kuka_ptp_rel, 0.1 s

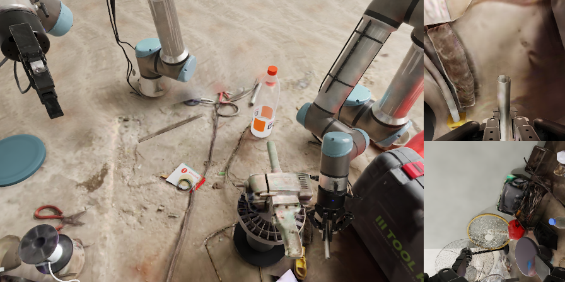R joints 84 -80 75 -138 -37 -127, 690 -135 605, 57 74 -37, -13 -36 -92, 88. L joints 62 -85 145 -170 -65 -31, 475 431 56, 46 23 -86, -17 97 17, 15. Camera 926 230 943, -59 -23 -78, -36 93 0

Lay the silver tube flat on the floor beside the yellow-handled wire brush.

R: GRIP(87.4)
L: PTP_REL {A1 -0.02, A2 0.48, A3 -0.11, A4 -0.37, A5 0.01, A6 -0.04}
L: GRIP(0.0)
